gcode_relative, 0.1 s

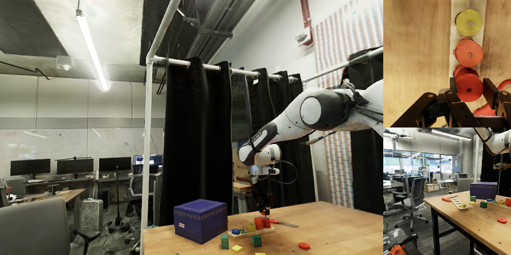R 678 -169 83, -2 1 -100, 99 -10 -2, 36. Camera -44 499 369, 91 -40 14, -40 -92 -5

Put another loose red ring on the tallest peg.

G91 G1 X0.0 Y0.4 Z0.2 A0.0 B0.0 C0.0 S0.0
